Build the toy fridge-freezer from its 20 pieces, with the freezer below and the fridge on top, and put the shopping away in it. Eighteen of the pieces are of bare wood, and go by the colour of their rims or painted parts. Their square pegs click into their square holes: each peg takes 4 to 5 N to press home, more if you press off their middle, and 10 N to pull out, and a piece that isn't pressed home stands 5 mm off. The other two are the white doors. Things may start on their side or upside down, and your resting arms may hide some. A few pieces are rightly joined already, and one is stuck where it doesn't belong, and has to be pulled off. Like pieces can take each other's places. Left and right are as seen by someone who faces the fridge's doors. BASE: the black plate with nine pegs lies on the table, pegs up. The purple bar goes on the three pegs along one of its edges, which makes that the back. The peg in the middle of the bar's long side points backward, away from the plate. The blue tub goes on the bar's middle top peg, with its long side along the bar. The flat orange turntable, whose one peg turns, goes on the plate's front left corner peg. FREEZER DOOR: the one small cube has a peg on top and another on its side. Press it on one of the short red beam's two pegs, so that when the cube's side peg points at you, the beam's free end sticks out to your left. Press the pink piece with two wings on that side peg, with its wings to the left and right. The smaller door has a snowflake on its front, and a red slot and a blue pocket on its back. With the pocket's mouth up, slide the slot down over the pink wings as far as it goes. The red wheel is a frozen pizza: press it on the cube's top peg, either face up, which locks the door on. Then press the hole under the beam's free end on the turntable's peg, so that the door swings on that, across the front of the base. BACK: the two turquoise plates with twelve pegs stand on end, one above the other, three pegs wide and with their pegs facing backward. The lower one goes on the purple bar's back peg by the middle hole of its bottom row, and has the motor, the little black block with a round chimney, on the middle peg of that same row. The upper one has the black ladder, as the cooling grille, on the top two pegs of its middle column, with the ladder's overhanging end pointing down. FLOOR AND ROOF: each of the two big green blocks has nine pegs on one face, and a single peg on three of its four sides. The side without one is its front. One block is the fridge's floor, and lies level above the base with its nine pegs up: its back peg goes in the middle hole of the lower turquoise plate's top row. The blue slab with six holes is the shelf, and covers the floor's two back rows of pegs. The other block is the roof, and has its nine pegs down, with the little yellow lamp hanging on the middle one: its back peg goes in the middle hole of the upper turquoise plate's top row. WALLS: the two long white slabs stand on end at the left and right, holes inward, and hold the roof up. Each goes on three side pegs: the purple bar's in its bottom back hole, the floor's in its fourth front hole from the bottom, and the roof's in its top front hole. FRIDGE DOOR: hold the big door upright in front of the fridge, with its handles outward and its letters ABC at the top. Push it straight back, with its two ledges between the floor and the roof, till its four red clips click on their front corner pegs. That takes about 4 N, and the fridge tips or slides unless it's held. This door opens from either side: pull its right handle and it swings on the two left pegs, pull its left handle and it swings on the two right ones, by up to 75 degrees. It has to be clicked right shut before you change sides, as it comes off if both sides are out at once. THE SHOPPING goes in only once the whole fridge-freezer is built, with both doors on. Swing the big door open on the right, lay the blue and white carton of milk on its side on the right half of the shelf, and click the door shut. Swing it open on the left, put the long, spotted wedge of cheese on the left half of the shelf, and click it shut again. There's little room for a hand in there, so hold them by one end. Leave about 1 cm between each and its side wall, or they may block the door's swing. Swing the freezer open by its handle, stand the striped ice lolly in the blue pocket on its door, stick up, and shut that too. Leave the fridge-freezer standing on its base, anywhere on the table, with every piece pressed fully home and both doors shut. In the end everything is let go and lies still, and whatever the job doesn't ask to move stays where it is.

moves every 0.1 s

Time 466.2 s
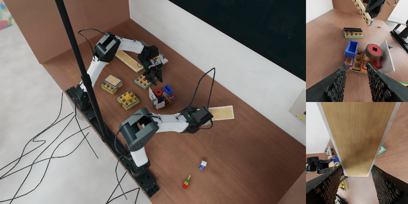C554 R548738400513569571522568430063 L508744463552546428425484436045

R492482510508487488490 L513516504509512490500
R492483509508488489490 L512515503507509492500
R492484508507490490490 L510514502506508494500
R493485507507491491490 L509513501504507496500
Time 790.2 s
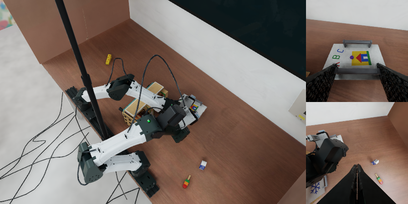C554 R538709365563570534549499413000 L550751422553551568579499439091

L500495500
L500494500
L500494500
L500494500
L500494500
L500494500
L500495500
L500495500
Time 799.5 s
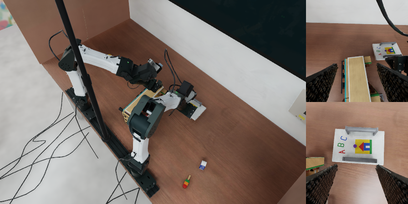C554 R544747419531587539577501437088 L503718445552567552569502428091

R504502497500505499500
R503501498500505498500
R503500498500504498500
R503501498500504499500
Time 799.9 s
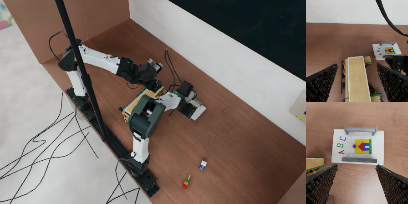C554 R544747419531587539576501435088 L503718445552567552569502428091

R503501497500503499500
R503501497500503499500
R503501498500503499500
R502501498500503499500
R502501498500503499500
R503501497500503499500
R503501497500503499500
R503501498500503499500
R502501498500503499500
R502501498500503499500
R503501497500503499500
R503501497500503499500
R503501497500503499500
R502501498500503499500
R502501498500503499500
R502501497499503499500
R502501497499503499500
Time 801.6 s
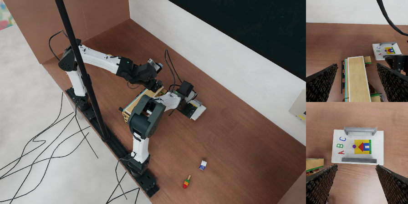C554 R545747419532587539576501435088 L503718445552567552569502428091

R502501497499503499500
R502501497
R502501498
R502501498
R502501498
R501501498
R501501498
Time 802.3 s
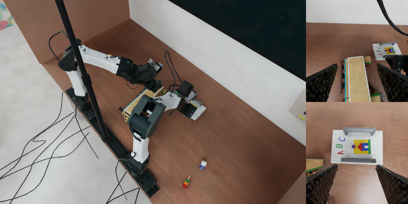C554 R545747419532587538575501434088 L503718445552567552569502428091

R501501498
R502501497
R503501496499502498500
R503501496
R502501496
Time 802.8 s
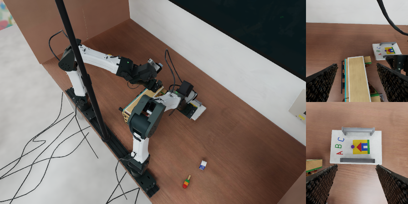C554 R545747418533587538575500434088 L503718445552567552569502428091

R502501497
R501501497
R501501497
R501502497
R501502497
R501502497
R501502497
R501502497
R500502497
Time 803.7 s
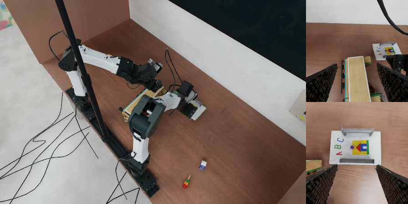C554 R546747418534586537574499433088 L503718445552567552569502428091

R500502497
R500502497
R500502497
R500502497
R499502497
R499502497
R499502497
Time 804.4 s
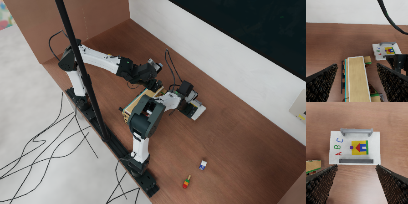C554 R546746418535586537574499433088 L503718445552567552569502428091

R498502497
R498502498
R498502498
R498502497
R498502497
R498502498
R498503497
R498502497
R498503497
R497503498
R497503499500499502500
R497503498
R497503499
R496503499
R495502500
R495503500
R496503500
R496502499
R496503499
R496503499
R495502500
R495503500
R495503500
R496502499
R496502499
R496503499
R496502499
R496503499
R495503500
R495502500
R496503499
R496503499
R496503500
R495503500
R495502500
R496502499
R496503499
R496503499
R494502501
R493502502
R494502501
R495502500
R495502500
R495502500
R495502500
R495503500
R495502500
R496502500
R496502500
R496502500
R496502499
R497502499
R497502499
R497502499
R497502499
R497502499
R497502499
R497502499
R497502499
R497502499
R498502499
R498502499
R498502499
R498502499
R498502499
R498502499
R498502499
R501503497
R503504496
R503504497
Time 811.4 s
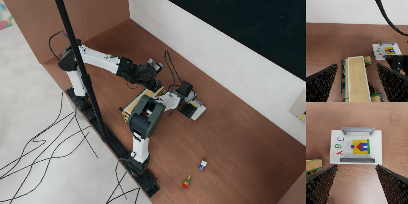C554 R545747418534586537574500433088 L503718445553567552569502428091

R502504499
R503504499
R503505499
R505508501
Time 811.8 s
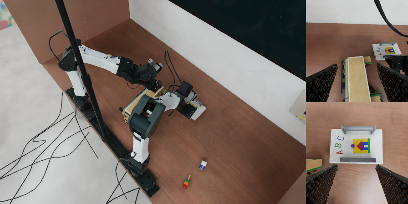C554 R545748418533587537574500433088 L503718445553567552569502428091

R507511503
R506510502
R506509501
R507508502
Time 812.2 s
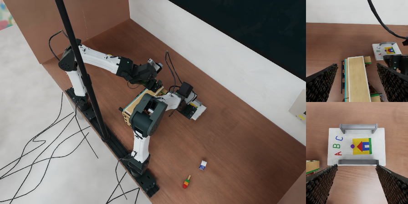C554 R546750419533587537574500433088 L503718445553567552569502428091

R507508502
R507508502
R507508502
R507506502
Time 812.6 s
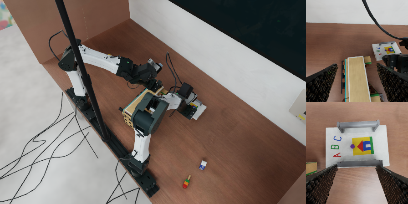C554 R546753420533587537574500433088 L503718445553567552569502428091

R507505501
R506502500
R506501500
R506501500
R506501500
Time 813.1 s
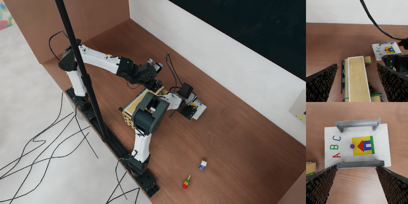C554 R546754420533587537574500433088 L503718445553567552569502428091

R506501500
R505501499
R503501499
hold
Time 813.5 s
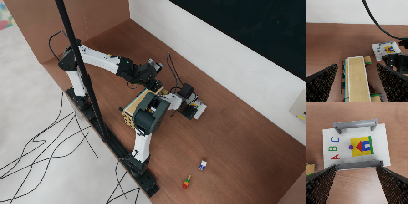C554 R547754420533587537574500433088 L503718445553567552569502428091

R500500501500500499460
R498500502500499500460
R498501501500499500460
R498501500499500500460
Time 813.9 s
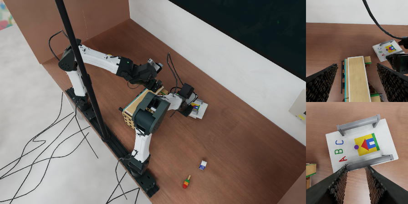C554 R547754421532586539575502434029 L503718445553567552569502428091

R499501500499500499461
R499501500499500499481
R499501500499500499495
R499501500499500499495
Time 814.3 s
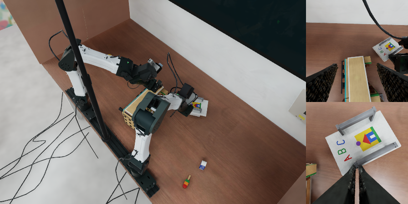C554 R547754421532586539575502434005 L503718445553567552569502428091

R501501498499501499540
R502501497499501499540
R502501497499501499540
R502501497499501499540
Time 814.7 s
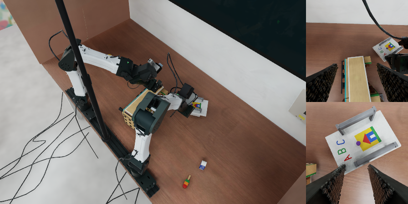C554 R547754421532586539575502434051 L503718445553567552569502428091

R502501498499501499539
R502501498499501499520
R502500498499501499505
R502500498
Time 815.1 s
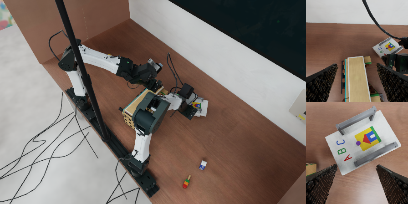C554 R547754421532586539575502434090 L503718445553567552569502428091

R502500498
R502500498
R502500498
R502500498
R502500498
hold
R497489500501499499500
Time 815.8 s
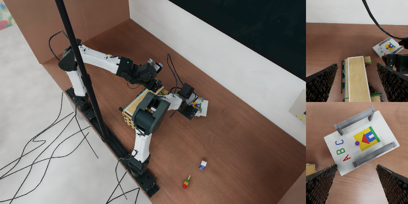C554 R547754421533586538575501433090 L503718445553567552569502428091

R494478502503498500500
R489469496502498500500
R487459493502498500500
R491462499504498499500
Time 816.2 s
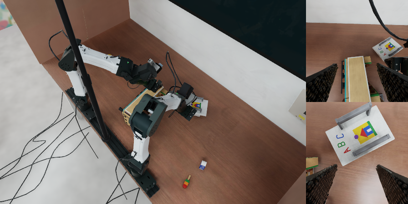C554 R544749416531588535574500433090 L503718445553567552569502428091

R496471506505498498500
R499480509505498498500
R499483509504498498500
R499482509504498498500
R499482509504498498500
R500482508504499498500
R500482508504499498500
R500482508504499498500
R500482508504498498500
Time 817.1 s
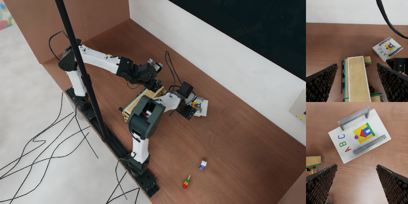C554 R544748416531588535574500433090 L503718445553567552569502428091

R500482508504498498500
R501483508505499498500
R501483508504499498500
R501484508504499498500
R501484508504499498500
R501484508504499498500
R501484508504499498500
R501484508504499498500
R501484508504499498500
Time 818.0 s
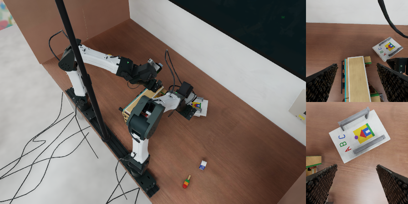C554 R544747416532588536574501433090 L503718445553567552569502428091

R501485508504499498500
R500490506503499499500
R499496503
R499499502
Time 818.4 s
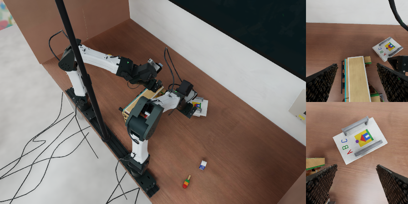C554 R544744417533586538575501434090 L503718445553567552569502428091

R499499502
R499499502
R499499502
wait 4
R501504497504497498500 L488494507499501501500
R504508493508494496500 L476488513498502502500
R501512488507493496500 L472485515498503503500
R500519481505493498500 L471484514497504503500
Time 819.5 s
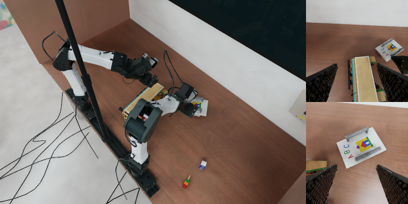C554 R546742419536580548578503437090 L497714449552568552570501429091

R500519483507491496500 L470489514497506505500
R499517485506492497500 L472494512497506506500
R497517485506491497500 L473490511497507505500
R498516487508490496500 L472488511497507505500
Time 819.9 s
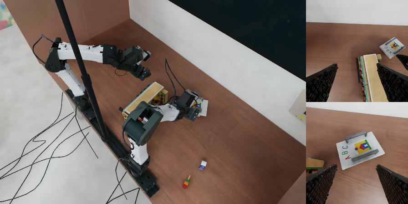C554 R549743417538570561583504444090 L486708455551571549568501427091

R498516486507491497500 L475488510497507505500
R496520485508489497500 L486493504498507503500
R496522486510488496500 L498498498499506502500
R495525485511487496500 L502500496499505501500
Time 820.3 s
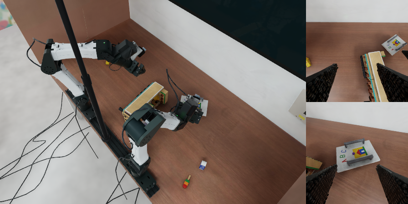C554 R553742416539557573587503451090 L481705458551573546566501425091

R492531484510485498500 L502500497499503501500
R491532484510485498500 L502500497
R490529485510485498500 L501500498
R488528488510485499500 L501500498
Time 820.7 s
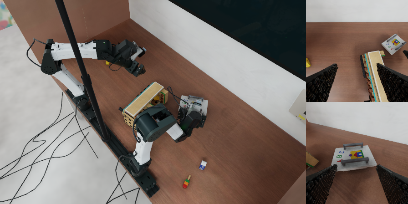C554 R557744413535536586593499463090 L481705458551573545565501424091

R488527490510485499500 L501500498
R488525495507488502500 L501501498
R486523498503491504500 L501501498
R488516502501494504500 L501502498
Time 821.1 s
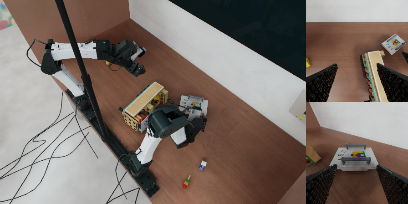C554 R556746414526527593596498473090 L481705458551573545565501424091

R494512502501496503500 L500503498
R497511504501498502500 L500503498499502502500
R500509505501498501500 L500504498
R500509504 L500504498
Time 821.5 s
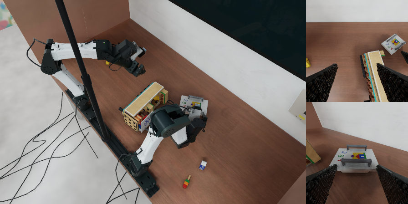C554 R557746415525525594597497475090 L481705457551573545565501424091

R498510502 L500504498
R497510500500499503500 L500504499
R496511499499500503500 L499504499
R496511499499500504500 L499504499
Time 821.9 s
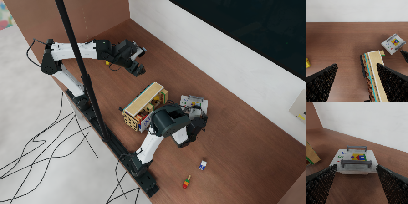C554 R557746416524524594597496476090 L481705458551573545565501424091

R497511498499500504500 L500504498
R497511498499500503500 L500504498
R497511498499500503500 L500504498
R497511498499500504500 L500504498
R497511498499500504500 L500504498
R497511498499500503500 L500504498
R497511498499500503500 L499504499
R497511498499500504500 L499503499
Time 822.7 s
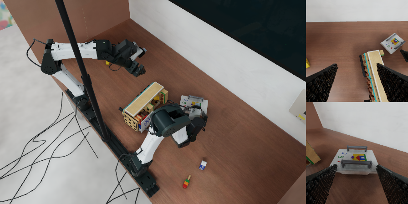C554 R557746416524524594597496476090 L481705457552574544564501423091

R497511498499500504500 L499503500
R497511498499500503500 L499503500
R497511498499500504500 L500502500
R497511498499500504500 L500502500
R497511498499500504500 L500502500
R497511498499500504500 L500502500
R497511498499500504500 L500502500
R497510498499500503500 L500502500
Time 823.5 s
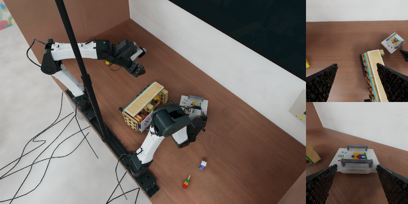C554 R557748416523525594597497476090 L481706457551574544564501423091

R498507498 L500502500
R498504498
R499502498
R499502498
R499502499
R498502499
R499502498
R499502498
R499502498
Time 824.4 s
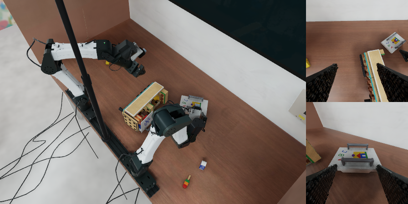C554 R556748416523525594597498477090 L481706457551574544564501423091

R498502499
R499502499
R499502498
R499502498
R499502498
R499502498
R499502499
R498502499
R498502499
R499502499
R499503499
R499502499
R500503501501501501500
R502503503
R503505503
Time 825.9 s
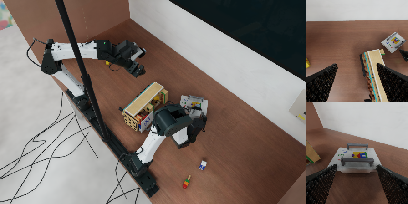C554 R557749416523525594597499476090 L481706457551574543564501423091

R503503503
R503500503
R502499502
R502499502
R502499502
R503499502
R503499502
R503499501
R502500501
R502500501
R502500501
R502500501
R502500501
R502500501
R502500501
R502500500
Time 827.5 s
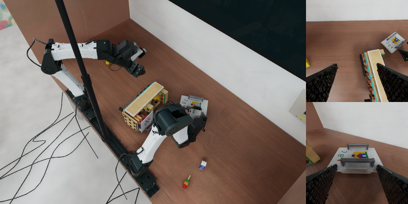C554 R557749417523525594597499477090 L481706457551574543564501423091

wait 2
R503499499500502499500
R504499499
R503500499
R502501499
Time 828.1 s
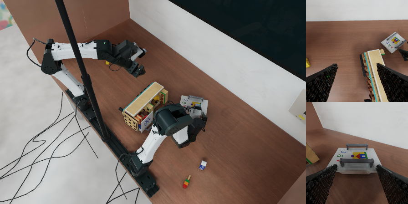C554 R557749417524524594597499476090 L481706457551574543564501423091

hold
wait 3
R501501503
R501501506
R502502509
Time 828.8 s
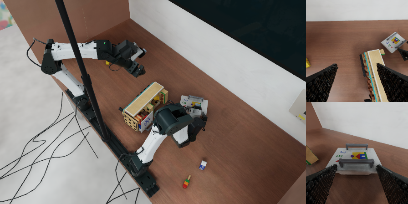C554 R557749418524524594597499476090 L481706457551574543564501423091

R503502510
R503502509
R503502508
R502501508
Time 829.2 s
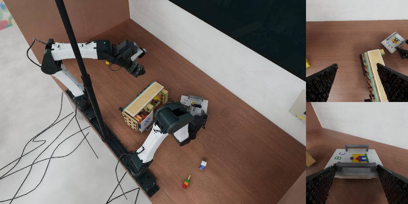C554 R558750421524524594597499476090 L481706457551574543564501423091

R503501508
R502501507
R502502507
R502503507
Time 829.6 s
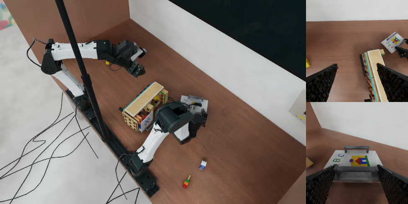C554 R559751423524524594597498475090 L481706457551574543564501423091

R502502506
R501502504
R501501502
hold
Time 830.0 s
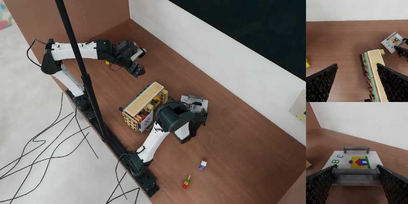C554 R559751424524524594597498475090 L481706457551574543564501423091

hold
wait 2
R500501500500500500460
R500501500500500500460
R500501499500500500460
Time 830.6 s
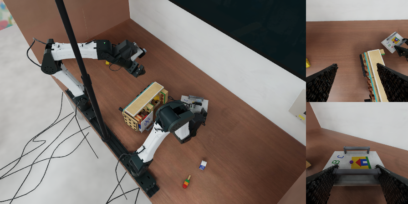C554 R559751425524524594597498475085 L481706457551574543564501423091

R500501499500500500460
R500501499500500500460
hold
R500489499 L499506493500507502489
